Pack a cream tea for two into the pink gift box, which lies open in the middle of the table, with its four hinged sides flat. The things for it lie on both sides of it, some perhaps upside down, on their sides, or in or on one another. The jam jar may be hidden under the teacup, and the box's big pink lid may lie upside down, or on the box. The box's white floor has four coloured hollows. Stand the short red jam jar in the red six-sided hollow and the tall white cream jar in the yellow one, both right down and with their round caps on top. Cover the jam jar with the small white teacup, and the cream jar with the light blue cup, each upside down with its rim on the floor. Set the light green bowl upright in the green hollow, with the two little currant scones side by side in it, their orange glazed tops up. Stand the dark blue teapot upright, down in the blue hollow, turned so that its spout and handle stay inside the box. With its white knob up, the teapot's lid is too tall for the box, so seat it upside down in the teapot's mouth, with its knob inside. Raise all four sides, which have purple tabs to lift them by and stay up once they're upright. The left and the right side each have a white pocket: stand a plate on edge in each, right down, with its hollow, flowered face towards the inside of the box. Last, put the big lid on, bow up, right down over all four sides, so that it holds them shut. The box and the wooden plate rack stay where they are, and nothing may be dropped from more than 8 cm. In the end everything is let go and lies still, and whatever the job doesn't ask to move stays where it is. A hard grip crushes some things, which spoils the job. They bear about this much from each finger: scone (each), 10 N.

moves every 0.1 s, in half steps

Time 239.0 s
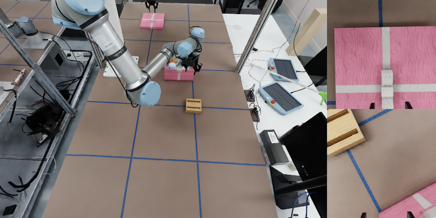C555 R551717479499600501411499545064 L469723723500600500400500504049

R539598299500424498500
R535606316500430498500
R532612332500438500500
R522614375500454500500
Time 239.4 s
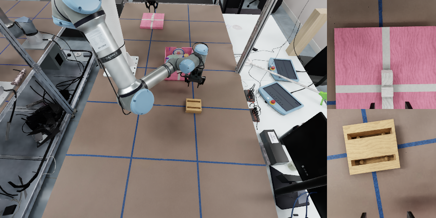C555 R556730457500600500402500517064 L469723723500600500400500504049

R514612414500468500500
R507602449500482500500
R503590472500490500500
R499572486
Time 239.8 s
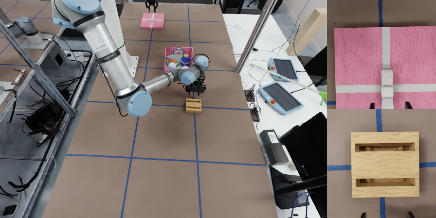C555 R558742449500600500400500507064 L469723723500600500400500504049

R497554492
R498536498
R498520500
R498512502
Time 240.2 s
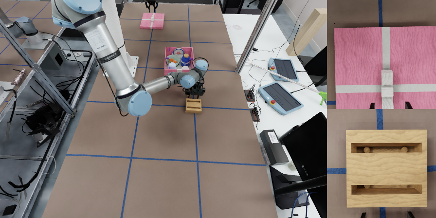C555 R558747448499600500400499506064 L469723723500600500400500504049

R498506502
R498502502
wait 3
R498502498
R497502494
R497506486
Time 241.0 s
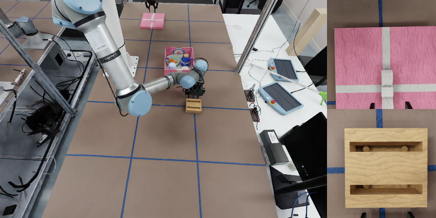C555 R557748448499600500400499506064 L469723723500600500400500504049

R496508476
R497508468
R500506462
R504504453498498500500
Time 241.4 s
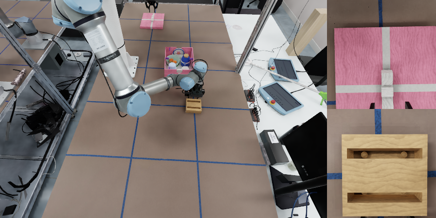C555 R557749445500600500400499506064 L469723723500600500400500504049

R505502449498496500500
R507500447498494500500
R507500445498494500500
R507500449500494500500
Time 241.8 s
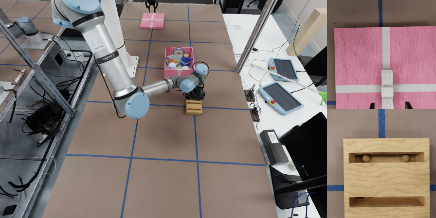C555 R557749440500600500400500504064 L469723723500600500400500504049

R506500453
R505498465
R504498476
R504482498
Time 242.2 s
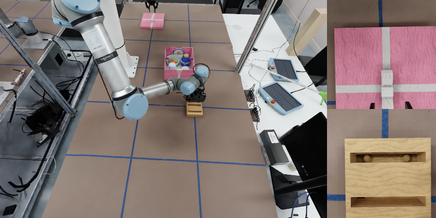C555 R558749436500600500400500502064 L469723723500600500400500504049

R504468518
R502422522
R502380524
R504344518
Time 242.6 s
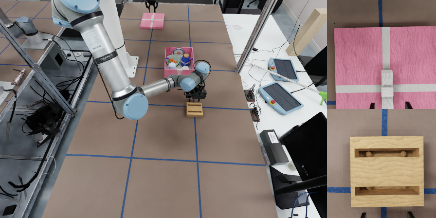C555 R558741438499600500400499502064 L469723723500600500400500504049

R503324510
R500328504
R500340502
R500372500
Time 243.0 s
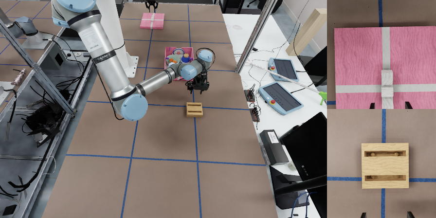C555 R558722439499600500400499502064 L469723723500600500400500504049

R500400502
R500434500
R502460500
R502476500
